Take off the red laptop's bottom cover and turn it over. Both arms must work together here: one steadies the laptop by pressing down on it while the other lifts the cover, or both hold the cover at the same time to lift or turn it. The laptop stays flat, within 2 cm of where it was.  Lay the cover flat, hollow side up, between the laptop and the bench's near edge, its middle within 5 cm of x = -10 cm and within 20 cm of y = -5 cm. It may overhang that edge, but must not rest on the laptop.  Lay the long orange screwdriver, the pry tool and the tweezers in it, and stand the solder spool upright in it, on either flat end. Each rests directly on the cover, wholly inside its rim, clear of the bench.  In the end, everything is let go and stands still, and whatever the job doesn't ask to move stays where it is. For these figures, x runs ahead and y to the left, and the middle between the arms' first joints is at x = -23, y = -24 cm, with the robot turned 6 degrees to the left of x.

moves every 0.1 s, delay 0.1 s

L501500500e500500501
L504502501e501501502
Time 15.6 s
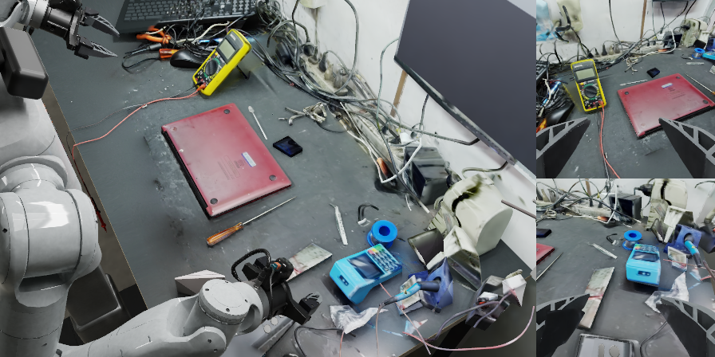C550 R515714366557560556570502428080e406699314 L409679508581558510511502401079e315675443

L509504501501502500500e502502505
L514506501502503500500e504504508
L518508501502503499500e505505509
L523509501503504499500e507506511
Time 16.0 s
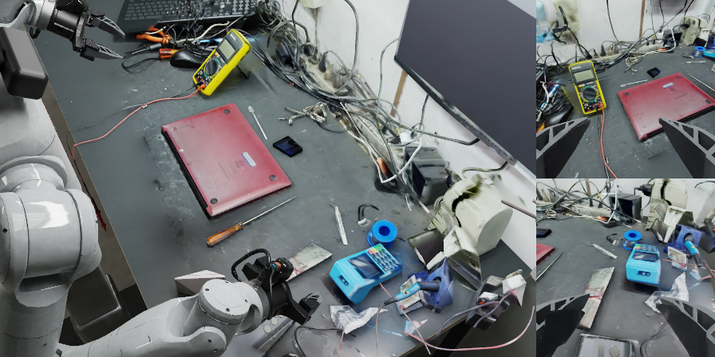C550 R515714366557560556570502428080e406699314 L413681509581557509508504400079e317676445

L527511500504504500500e508506514
L532511498504505499500e509506516
L535511496505507499500e511506518
L538512495506507500500e512506520
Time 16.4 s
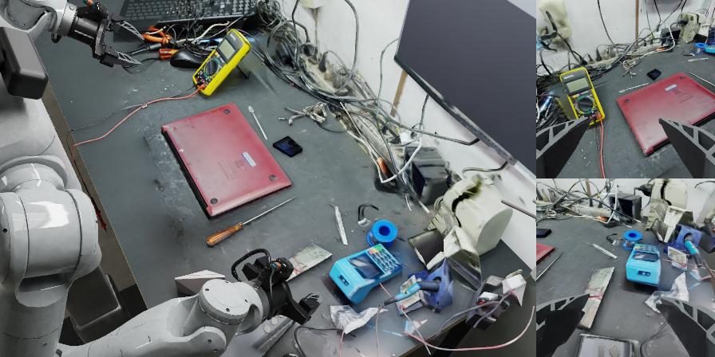C550 R515714366557560556570502428080e406699314 L424685509582556508503510401079e320679451

L541512493506507499500e513506521
L543511490507508499500e514505522
L544511487508508499500e515503523
L546510484509509499500e516502524
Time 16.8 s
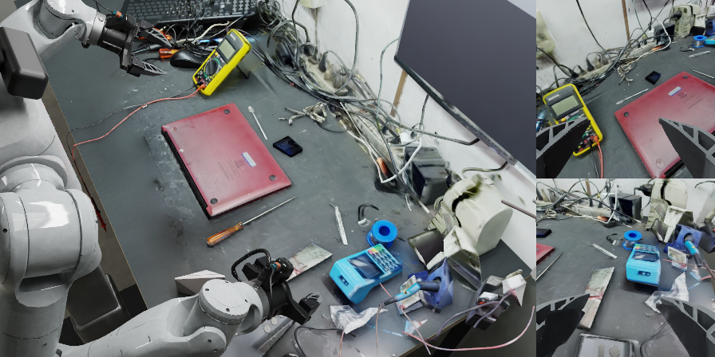C550 R515714366557560556570502428080e406699314 L441690507584555506493521403079e325681460

L546511481510510499500e517501525
L545510478511510499500e517499525
L543510475511510499500e517497524
L541510472512510498500e517495524
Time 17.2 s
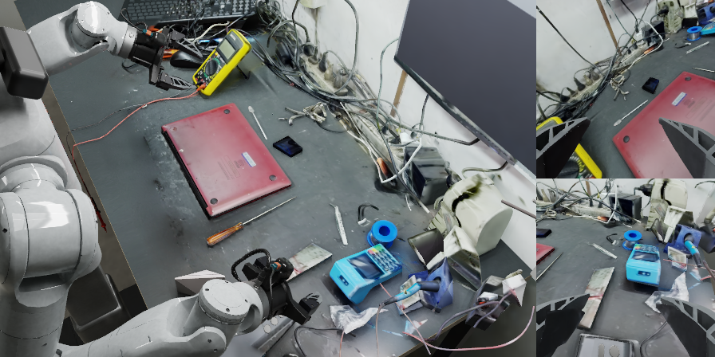C550 R515714366557560556570502428080e406699314 L459694500585552504482537409079e332681469

L537511471513510498500e516493523
L533512469513511499500e516491523
L529512469513511498500e516490523
L524513468513511498500e514488521
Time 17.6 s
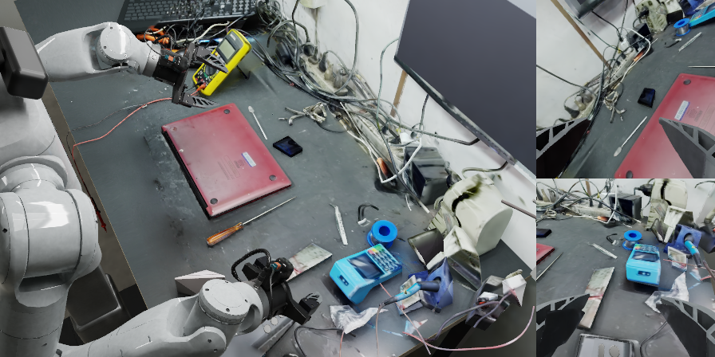C550 R515714366557560556570502428080e406699314 L474698488588548502472555421079e338677479

L519515468512511498500e513486520
L514516470512511498500e512484519
L508518472512510498500e510483517
L503518474512509498500e509482516
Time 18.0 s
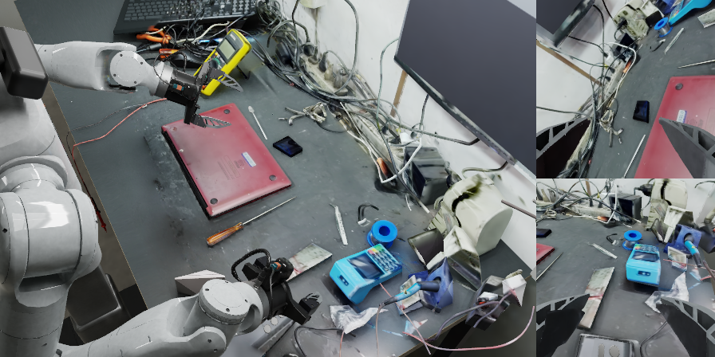C550 R515714366557560556570502428080e406699314 L482703476590544498464570438079e344671487

L498520476511509498500e507481514
L493520478510510498500e505481513
L488521482509509499500e504480511
L485521486508508499500e502480510
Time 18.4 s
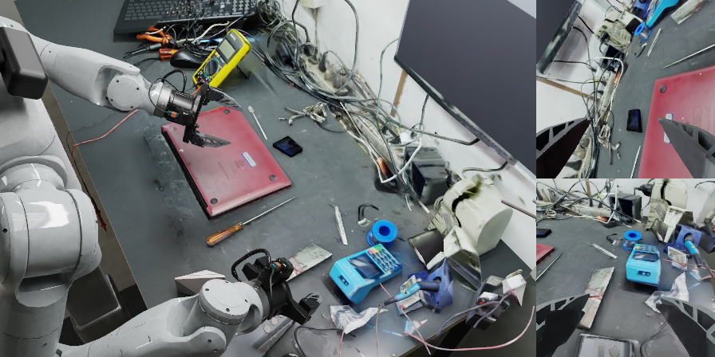C550 R515714366557560556570502428080e406699314 L480710467591540493461581456079e346664492

L482520488508507499500e501481508
L479519491507506500500e499481506
L476518492505506500500e498481505
L475516495504505500500e497481504
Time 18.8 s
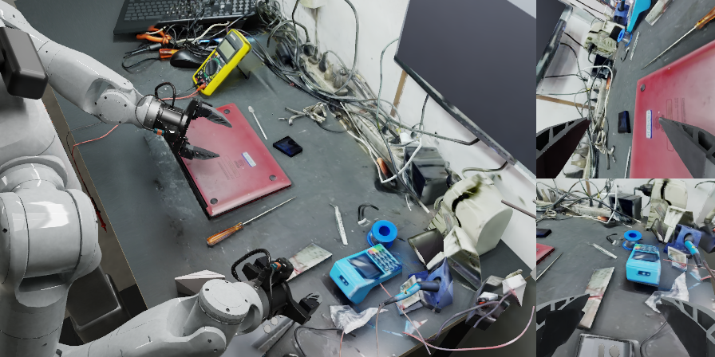C550 R515714366557560556570502428080e406699314 L473717463591539488459586469079e347656496

L474516497504504500500e497483503
L475513498503504500500e496484502
L475512499502503501500e495485501
L476510501502502500500e495487500
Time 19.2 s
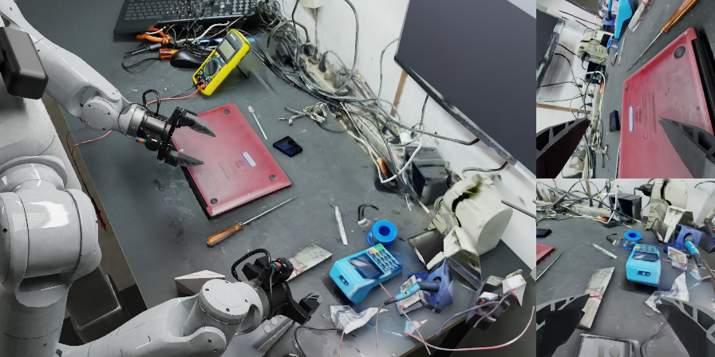C550 R515714366557560556570502428080e406699314 L463722462591539484458588475079e345649497

L477508500e495488499
L479507501501501500500e495489499
L482505501e496491499
L485505501e497492499
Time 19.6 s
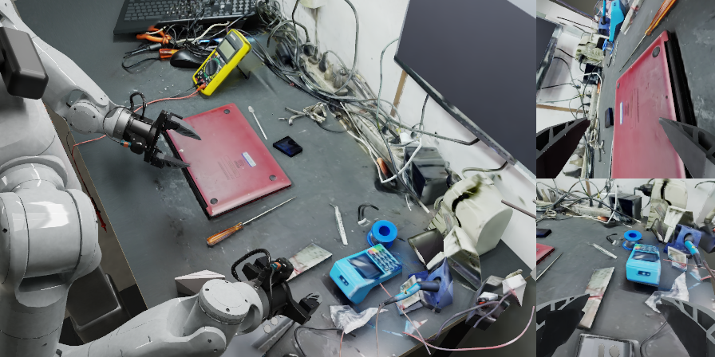C550 R515714366557560556570502428080e406699314 L454725462591538483459588478079e343644496

L488504501500501501500e497494499
L491502501e498495499
L495501501e499497500
L497501499e500499500
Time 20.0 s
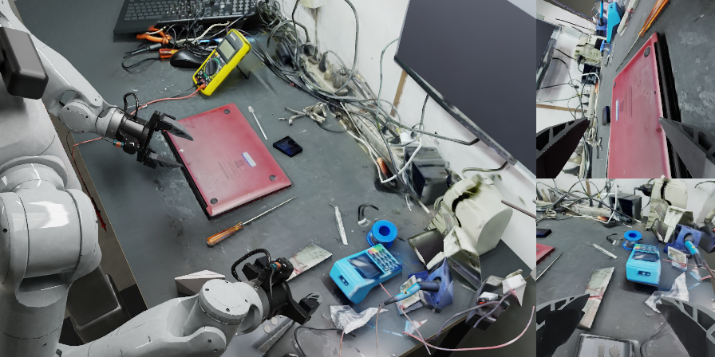C550 R515714366557560556570502428080e406699314 L450726462591539482458588478079e342642496

L498501499
hold
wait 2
R500500503e501500500
R500499513501498499500e504501500
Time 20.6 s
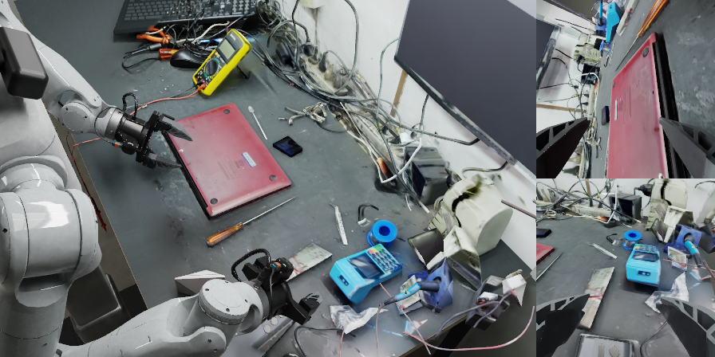C550 R515714366557560556570502428080e406699314 L450726462590539482458588478079e342642496

R500496527503495498500e509502500
R499494540504493498500e515503500
R497494551504491498500e519504499
R492494559504489498500e523504500
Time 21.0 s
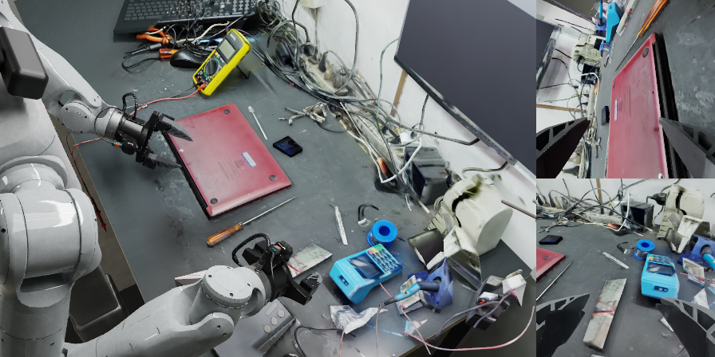C550 R515713379554556563574503433080e410700314 L450726462590539482458588478079e342642496

R486495564504488498500e524503500
R479496568504487498500e526502500
R472498568503486498500e528501499
R465501565501486499500e529500499
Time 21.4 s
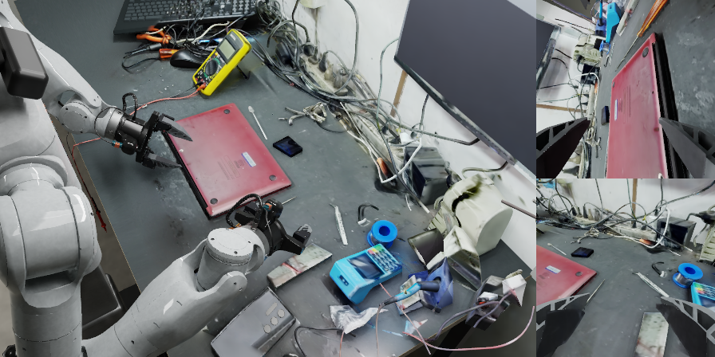C550 R509711405544551574584504447080e420701314 L449726462590539482458588478079e342642496

R459505561500486500500e530499500
R454510554499487500500e529497499
R450516545497488500500e527496499
R448521535495488501500e527495499
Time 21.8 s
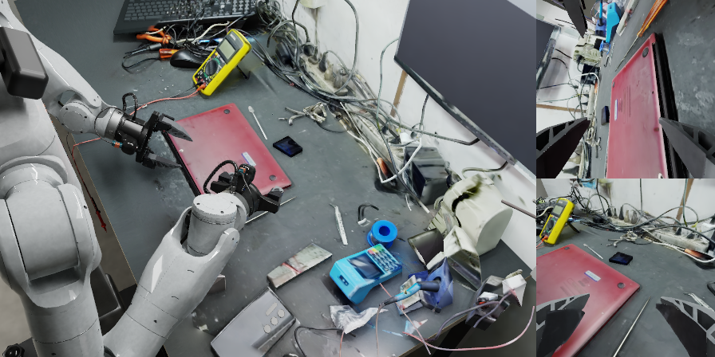C550 R492714428531551580592504462080e431700313 L449726462590539482458588478079e342642496

R450525526494488501500e526494498
R453528517493490500500e524493498
R457529508493492500500e521493498
R462528502492493500500e518493498
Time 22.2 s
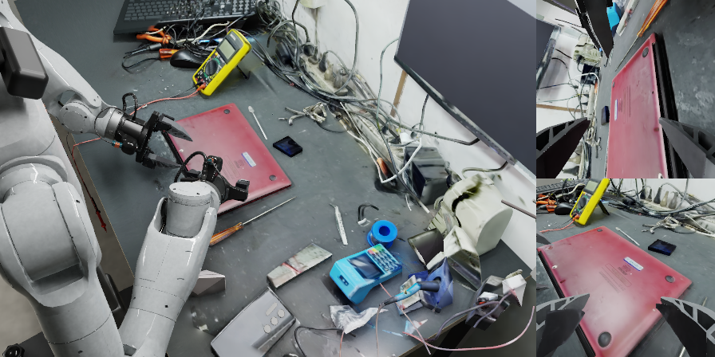C550 R473724438519558579597502475080e441698312 L449726462590539482458588478079e342642496

R469526497492494500500e515494499
R476522495494495500500e512494498
R483518494495497500500e509495498
R491511496497498499500e506497499
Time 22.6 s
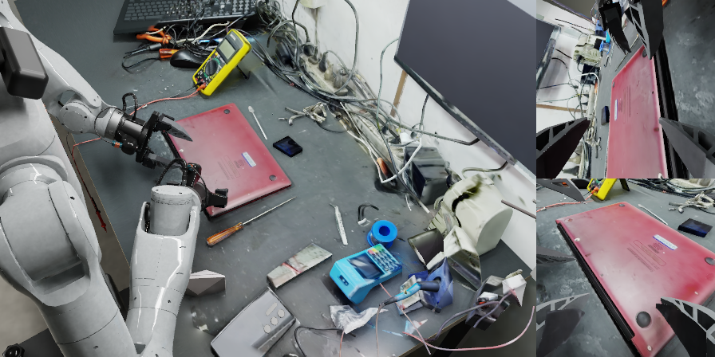C550 R461734437513566574598501482080e446696312 L449726462590539482458588478079e342642496

R497504499e503499500
hold
hold
hold
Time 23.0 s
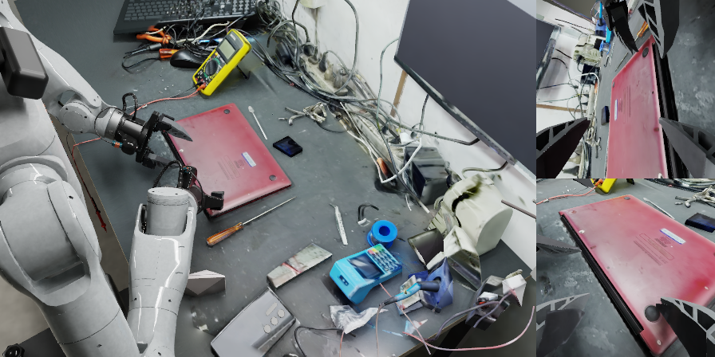C550 R459736437512567573599500484080e448695311 L449726462590539482458588478079e342642496

hold
R500501499500500500460 L500501501
R500501499500500500460 L501502501
R500502499500500500460 L501503502
R500502499500500500460 L501503501
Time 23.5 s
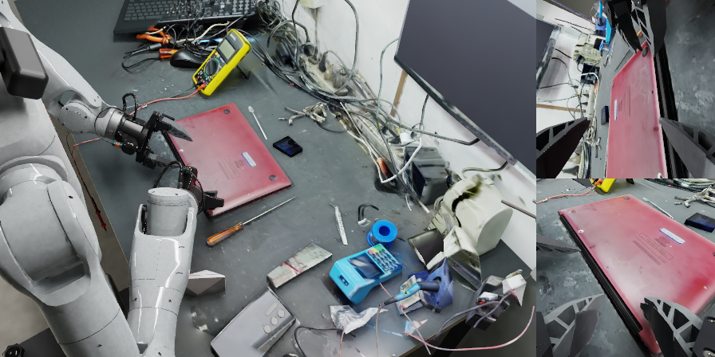C550 R459736437512567573599500484040e448695311 L450726462590539482458588478079e342642496

R499502498500500501467 L501503502
R499502499500500501485e508496499 L500503501
R499502499e510495499 L500503501
R501501499 L501503501
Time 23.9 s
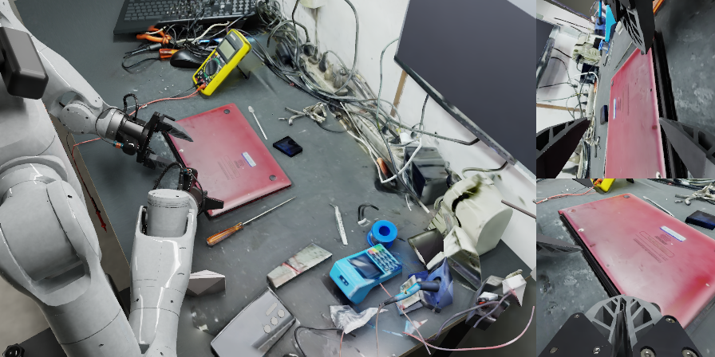C550 R459737436512567573599501483000e449694311 L450727463590539482458588478079e342643496

L501503501
R500501499 L501503502
R500502499 L501503502
R500502498 L501502501
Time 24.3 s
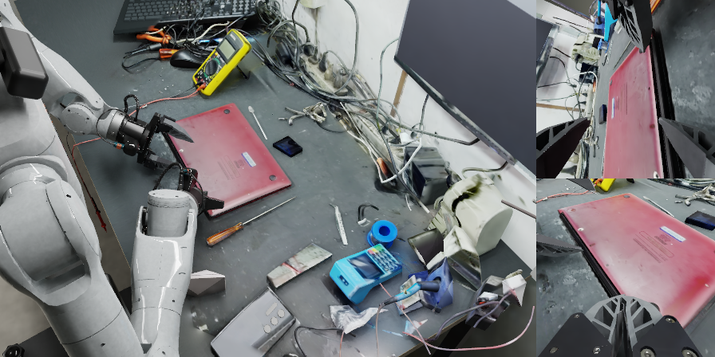C550 R459737436512567573599500484000e450693311 L450729463590539482458588478079e342644496

R499503498e508496499 L501502501
R499503499e509495500 L501503501
R500502500 L501503501
R500502500 L501503501
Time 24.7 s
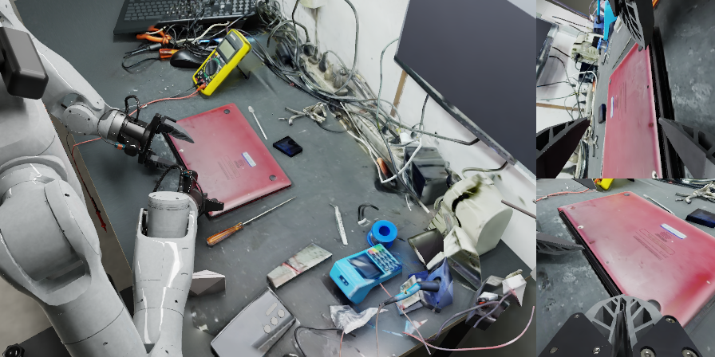C550 R459738436512567573599500484000e452692310 L450729464590539482458588478079e343644496

R500503500 L501503502500500499500
R501503500 L500503501
R500503500 L500503501
R500503500 L500501500
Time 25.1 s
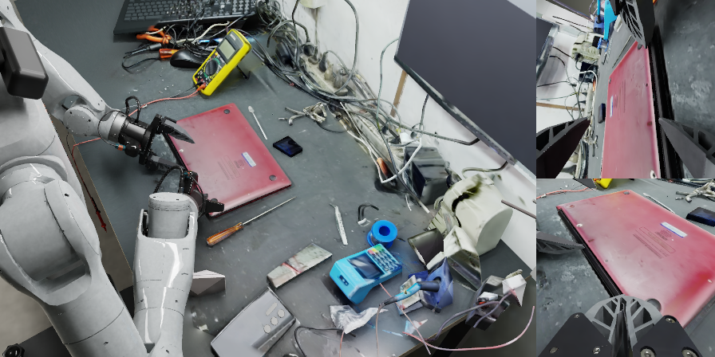C550 R459739436512567573599500484000e452692310 L450730464591538482459588478079e343645496

R499503500e507496501
R499503500e508496501
R501503500
R501502500
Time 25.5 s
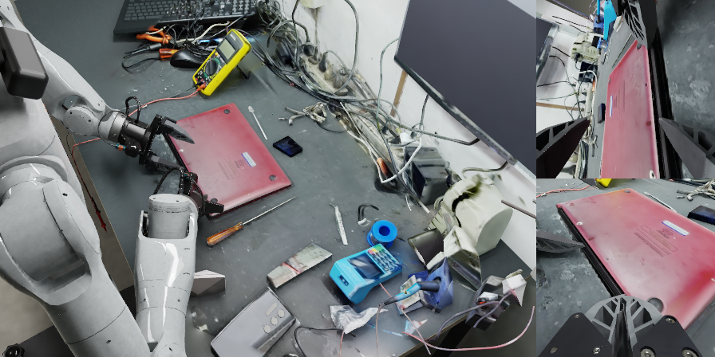C550 R459740436512567573599500484000e453691310 L450731464591538482459588478079e343645496

R500502499
R500503500
R500504499
R500503500
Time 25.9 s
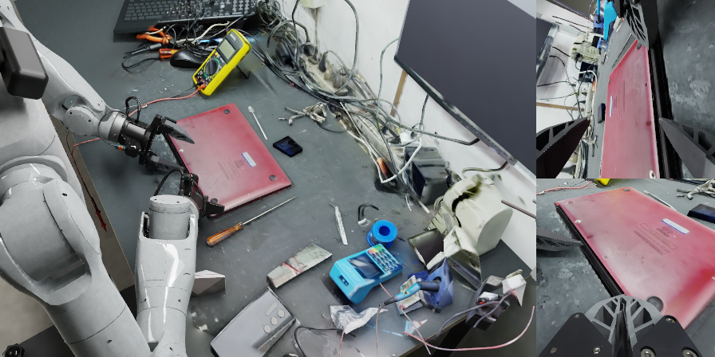C550 R459741436512567573599500484000e454691310 L450731464591538482459588478079e343645496

R499504499
R500500500
hold
hold
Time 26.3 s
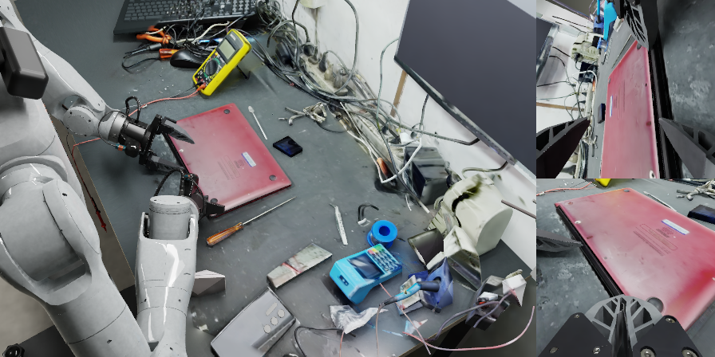C550 R459741436512566574599500484000e454691310 L450731464591538482459588478079e343645496

hold
hold
R500502499
R500503499
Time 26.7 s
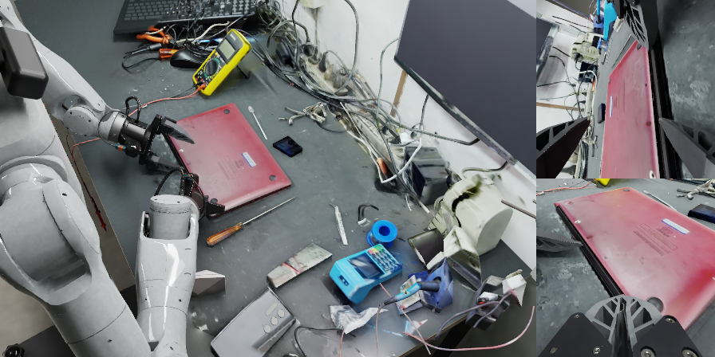C550 R459741436512567574599500484000e454691310 L450731464591538482459588478079e343645496

R500503499
R500503499
R500503499
R500503499
R500503499
R500503499
R500503499
R500503499
R500503499 L500501500
R500503499 L500502499
R500503499 L500502500
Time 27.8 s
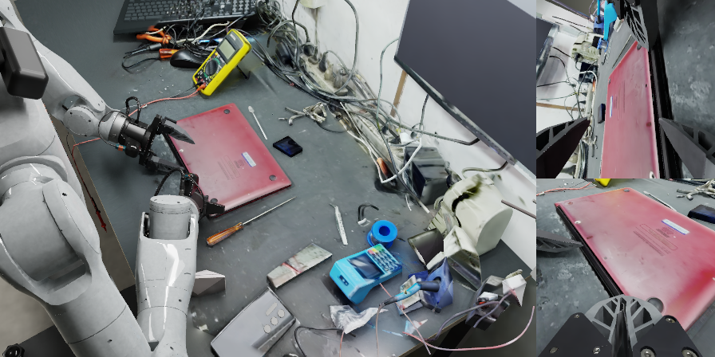C550 R459741436512566574599500484000e454691310 L450731464591538482459589478079e343646496

R500503499 L499503500
R500503499 L499504500
R500503499 L499504500
R500503499 L500500500
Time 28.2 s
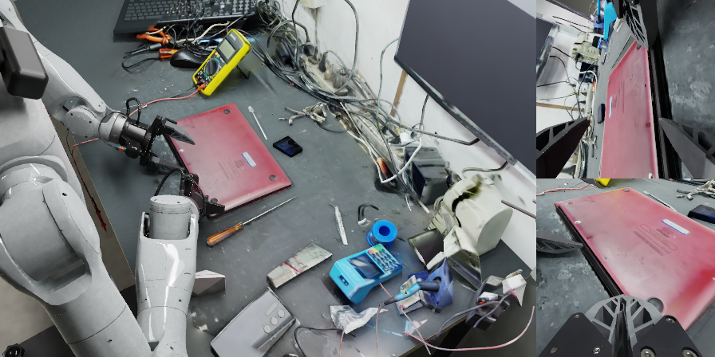C550 R459741436512566574599500484000e454691310 L451731464591537482459589478079e344646496

R500503499
R500503499
R500503499
R500503499 L501501502
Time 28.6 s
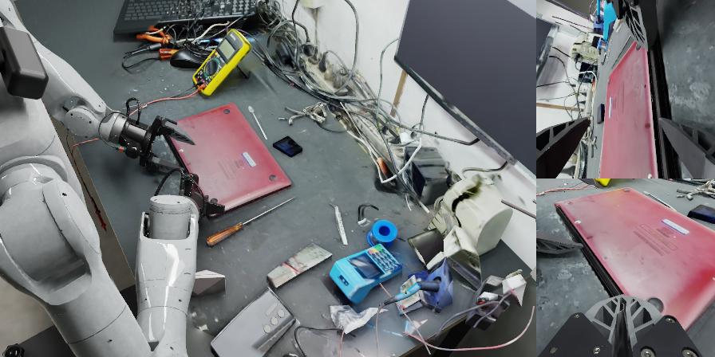C550 R459741436512566574599500484000e454691310 L450731464591538482459589478078e344646496

R500503499 L501501503
R500503499 L501501503
R500503499 L502501503
R500503499 L503501504
R500503499 L503501504
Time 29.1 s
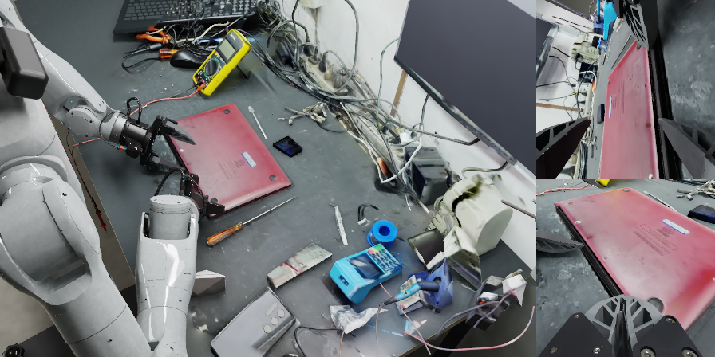C550 R459741436512566574599500484000e454691310 L451731464591538482459588478078e344646496

R500503499 L503501503
R500503499 L503501503
R500503499 L503501502
R500503499 L502501502
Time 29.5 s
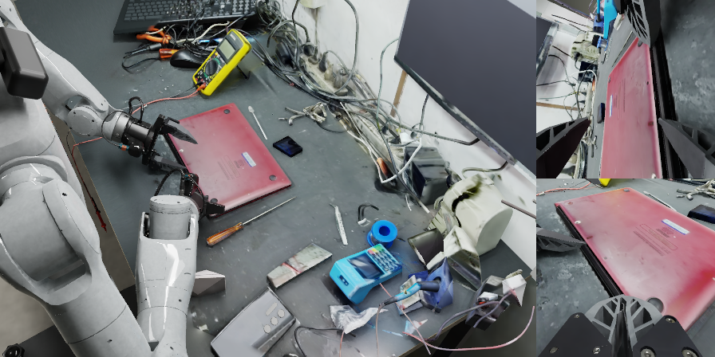C550 R459741436512566574599500484000e454691310 L452731465591538482459588478078e344647496

R500503499
R500503499
R500503499
R500503499
R500503499
R500503499
R500503499
R500503499 L500498501
R500503499 L500496501501499501500
R500503499 L500494501
R500503499 L501493500
R500503499 L503494500
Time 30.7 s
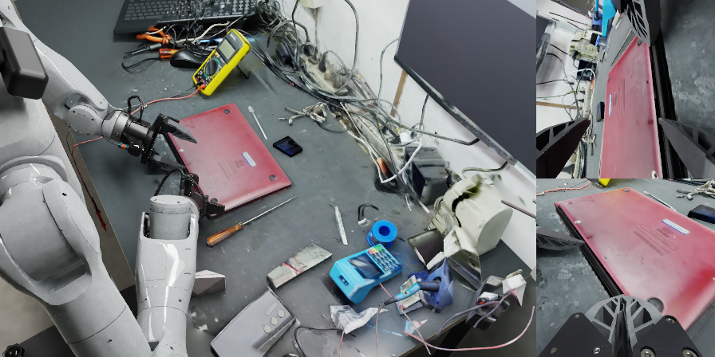C550 R459741436512566574599500484000e454691310 L451731465590540483457588478079e343646496

R500503499 L504494501
R500503499 L505495502
R500503499 L507495503
R500503499 L508496504
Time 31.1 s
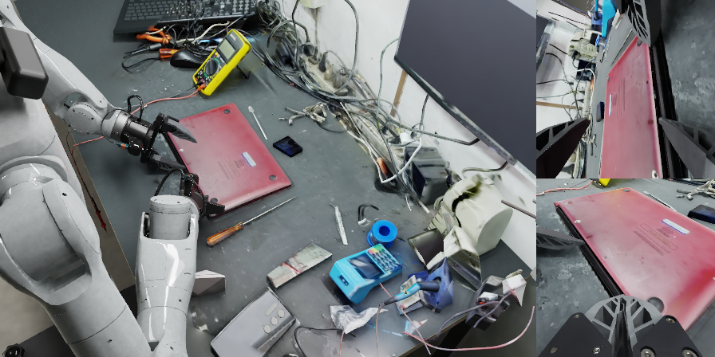C550 R459741436512566574599500484000e454691310 L451731465590541483457587478079e343645496

R500503499 L509496504
R500503499 L509495505
R500503499 L510495505
R499503499 L509491505
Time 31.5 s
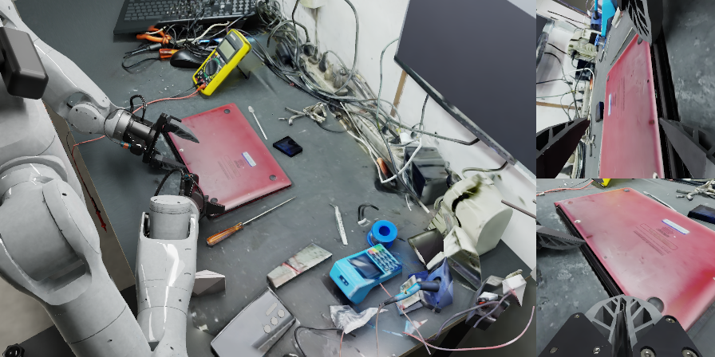C550 R459741436512566574599500484000e454691311 L453731466590541483456587478079e344646497

R499503498 L508488504
R500500500 L500500500500500500500
L500500500
hold
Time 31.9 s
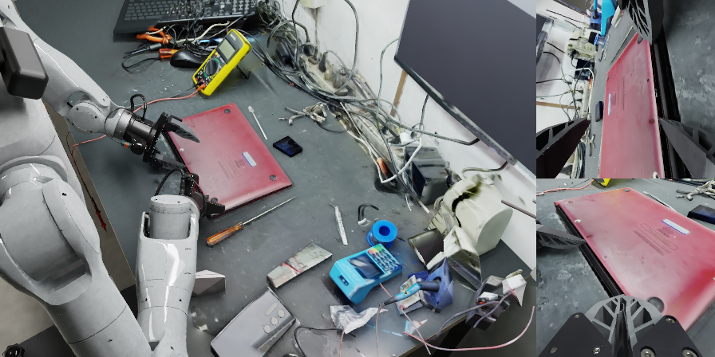C550 R459741436512566574599500484000e454691311 L453731466589541483456587478079e344646497

R500500499
R500499499
hold
hold
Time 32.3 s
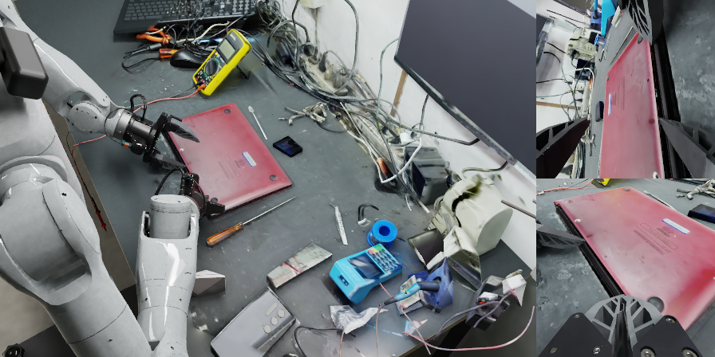C550 R459741436512567573599500484000e454691311 L453731466589541483456587478079e344646497

hold
L500498500
R500500499 L499497500500500498500
R500501499 L499497499500500497500
L499497499
L500497499
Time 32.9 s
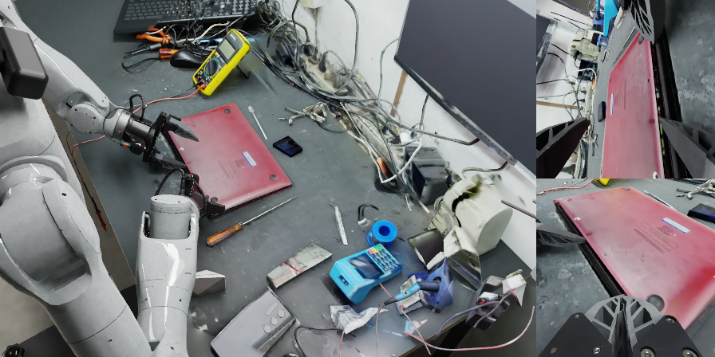C550 R459741436512567573599500484000e454691310 L453730466590539483458588478079e344646496

L500496499
L500496500
L500497500
L500498500
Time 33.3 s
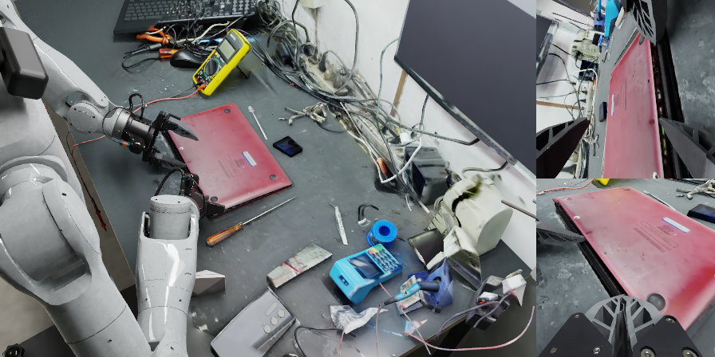C550 R459741436512567573599500484000e454691310 L452729466590539483458588478079e343645496

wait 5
R500501500 L501500500
R500502500 L503500501500500499500
L504501502
R499502500 L505501502
L506500502
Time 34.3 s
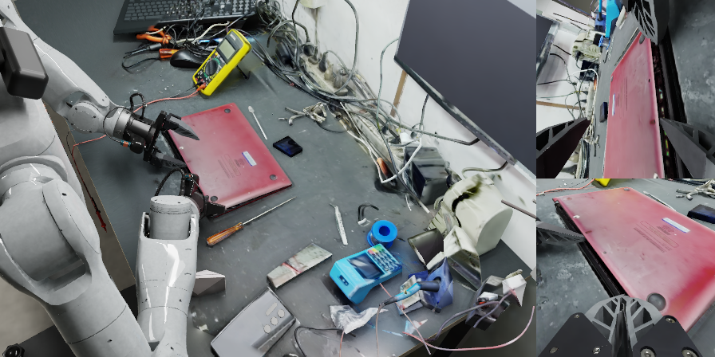C550 R459741436512566574599500484000e454691310 L453729466591538483458588478079e344646497

L506500502
L504497502
L503493502
L502489501501500500487
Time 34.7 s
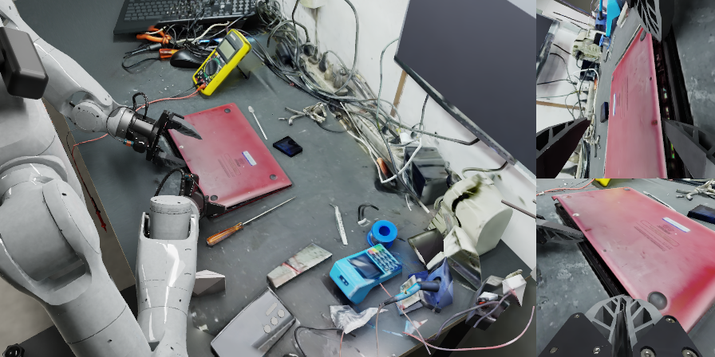C550 R459741436512566574599500484000e454691310 L455729467591538483459588478079e344646497

L501488500500500500487
L501487500500500500479
L501486500500500500484
L501491500500500500492
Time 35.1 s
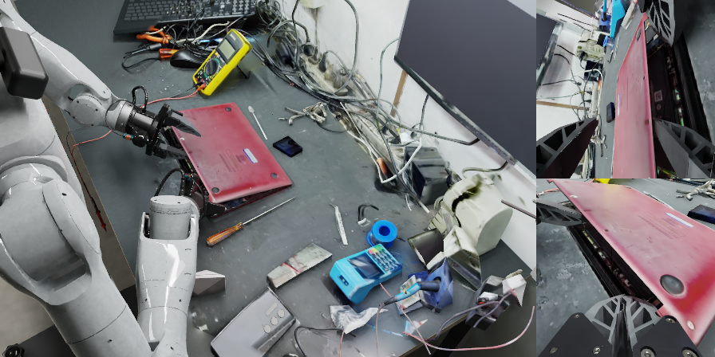C550 R459741436512566574599500484000e454691310 L455723467591538483459588478057e343643496

Re505497500 L501492500500501500485
Re505497500 L502489501500500500485
R500502499 L502492501500500500492
R500502499 L502493501500500501485
